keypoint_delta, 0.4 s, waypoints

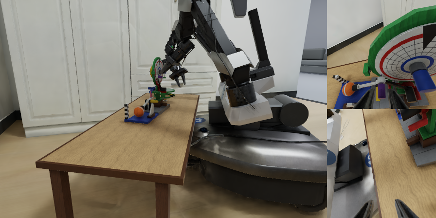R 110 170 1251, 26 80 -55, -79 50 35, 31. L -2 81 1075, -67 73 16, 35 12 93, 20. Camera 600, 0 25 97, 100 0 0

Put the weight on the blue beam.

R488501497503548585479526572 L500500500502501504498499496
